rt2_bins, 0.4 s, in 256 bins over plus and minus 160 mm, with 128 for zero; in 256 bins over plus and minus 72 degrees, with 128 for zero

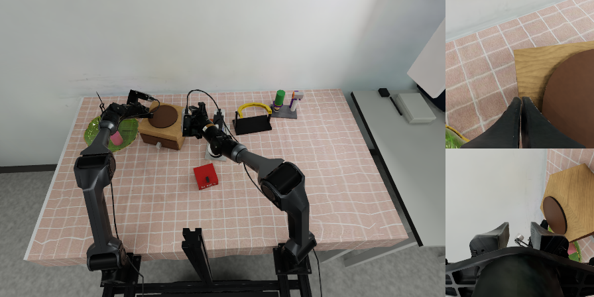R 486 36 237, 86 46 -23, -33 14 -93, 31. L 623 253 115, 67 -30 -67, -43 -90 -2, 0. Camera -158 -44 950, 55 -3 -83, -6 -100 0

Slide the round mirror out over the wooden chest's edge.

0 120 132 76 118 113 128 175 122 114 128 128 128 128 255
